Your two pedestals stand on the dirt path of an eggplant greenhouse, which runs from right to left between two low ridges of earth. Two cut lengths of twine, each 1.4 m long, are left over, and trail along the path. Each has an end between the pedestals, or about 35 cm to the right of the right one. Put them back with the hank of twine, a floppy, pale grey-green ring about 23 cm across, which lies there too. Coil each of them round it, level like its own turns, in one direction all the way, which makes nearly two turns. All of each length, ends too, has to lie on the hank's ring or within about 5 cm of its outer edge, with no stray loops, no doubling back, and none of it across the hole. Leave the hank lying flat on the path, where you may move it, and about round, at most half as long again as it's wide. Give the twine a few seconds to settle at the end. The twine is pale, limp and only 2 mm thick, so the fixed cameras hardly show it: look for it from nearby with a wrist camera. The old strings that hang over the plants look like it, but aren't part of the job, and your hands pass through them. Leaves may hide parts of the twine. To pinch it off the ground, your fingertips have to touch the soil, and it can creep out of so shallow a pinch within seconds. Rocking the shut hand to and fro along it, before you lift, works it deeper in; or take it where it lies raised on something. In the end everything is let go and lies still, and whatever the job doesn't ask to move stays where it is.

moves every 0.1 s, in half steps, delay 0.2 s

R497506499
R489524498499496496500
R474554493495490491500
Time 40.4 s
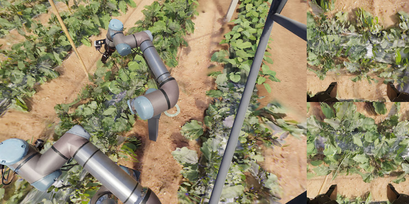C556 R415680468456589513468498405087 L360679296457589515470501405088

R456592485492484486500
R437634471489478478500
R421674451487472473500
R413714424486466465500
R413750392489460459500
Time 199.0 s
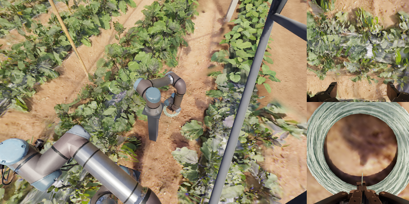C556 R569950512503598480599500516002 L360679296457589515470501405088

hold
hold
hold
hold
hold
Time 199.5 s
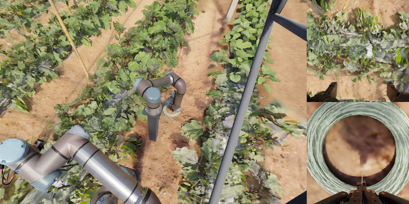C556 R569950513503598481599500516002 L360679296457589515470501405088

hold
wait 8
R503494501
R514476508498502501498
R529448514497506503498
R550410524495510504498
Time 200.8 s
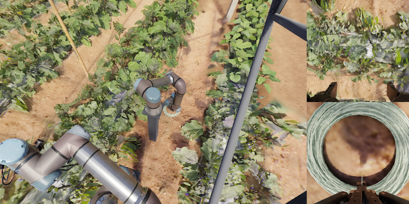C556 R569950513503598481599500516002 L360679296457589515470501405088

R569370529492516507498
R583330530491520510498
R590292527489524511498
R591256518488528513498
R568302510491522510498
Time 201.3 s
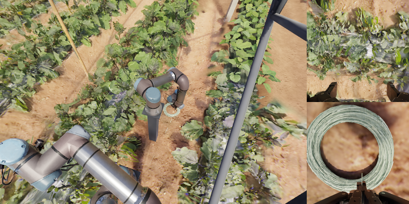C556 R577935516499597478599503511002 L360679296457589515470501405088

R559278498491524510498
R550256485489526511498
R535302484490520508498
R528272472489524511498
R513250456487526511498
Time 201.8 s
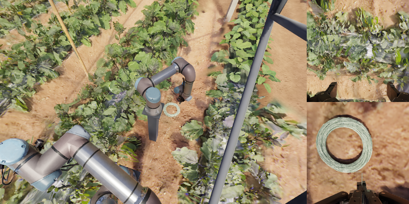C556 R588902518490596473600509497002 L360679296457589515470501405088

R506296461491520510498
R492272447489524511498
R475258435489526511498
R475306446491520510498
R459292432489522511498
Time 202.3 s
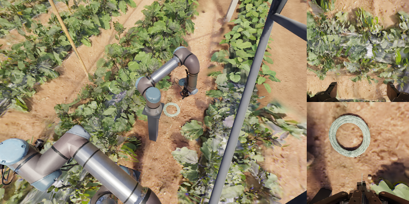C556 R591869512482593469598514485002 L360679296457589515470501405088

R442290422489524511498
R425282411487526511498
R413286407487526511498
R407304410489524511498
R411334419488520509498
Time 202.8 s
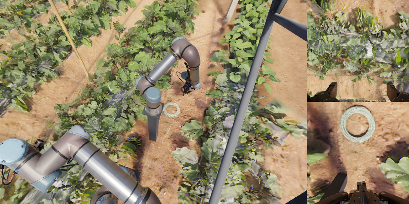C556 R584836502473590467594518472002 L360679296457589515470501405088

R422368432492516507498
R439406449493512505498
R459440467495508504498
R475466480496506501498
R487482490
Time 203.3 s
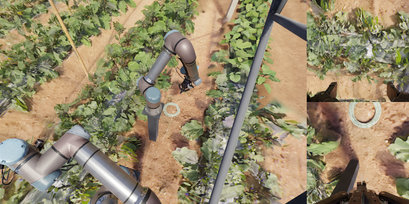C556 R572813490465587465590521462002 L360679296457589515470501405088

R493492494
R497496497
hold
hold
hold
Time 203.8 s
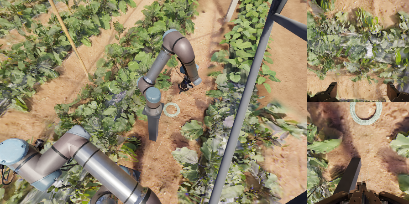C556 R570810489464587465589521460002 L360679296457589515470501405088

hold
hold
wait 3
R521484515505500496498
R574434557511506485498
R647348614524512467498
